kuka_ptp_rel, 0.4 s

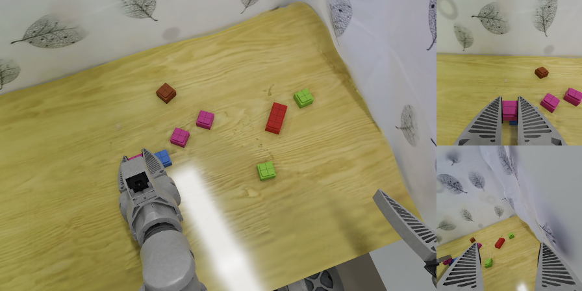R joints -159 18 7 -164 19 -13 17, 291 -253 220, 92 1 -39, -13 -94 -32, 119. L joints 86 2 15 -127 -19 54 34, 539 153 54, 79 8 -61, 11 -99 0, 30. Camera 234 78 831, 34 -11 -93, -30 -95 0

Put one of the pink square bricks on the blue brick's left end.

R: GRIP(118.6)
L: PTP_REL {A1 0.10, A2 0.16, A3 0.00, A4 0.44, A5 0.04, A6 -0.56, A7 -0.18}
L: GRIP(0.0)
